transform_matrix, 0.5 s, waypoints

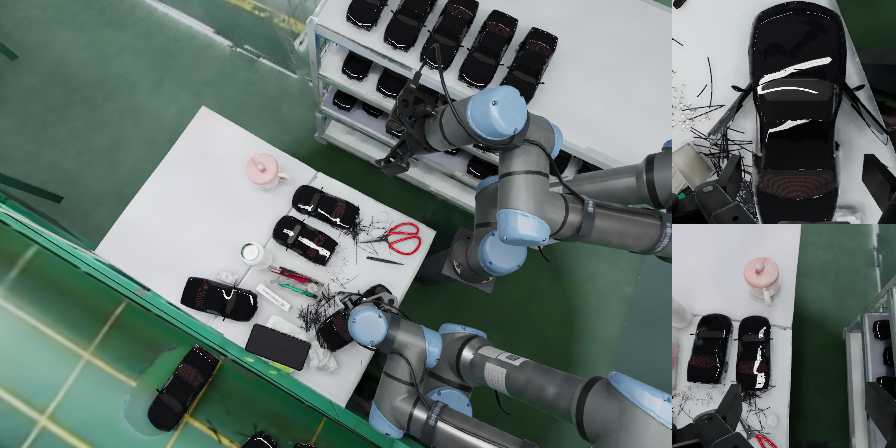R 379 -272 417, 48 0 -88, -2 -100 0, 88. L 271 97 108, 0 0 -100, -85 53 0, 87. Camera 352 75 1212, 7 -18 -98, -92 -40 0
right matrix: 0.879 -0.018 0.477 0.379 -0.018 -1.000 -0.005 -0.272 0.477 -0.005 -0.879 0.417; gripper: 0.088
left matrix: -0.533 -0.846 0.001 0.271 -0.846 0.533 -0.001 0.097 0.000 -0.001 -1.000 0.108; gripper: 0.087

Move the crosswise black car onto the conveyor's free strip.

left matrix: -0.533 -0.846 0.000 0.270 -0.846 0.533 -0.001 0.097 0.001 0.000 -1.000 0.078; gripper: 0.088
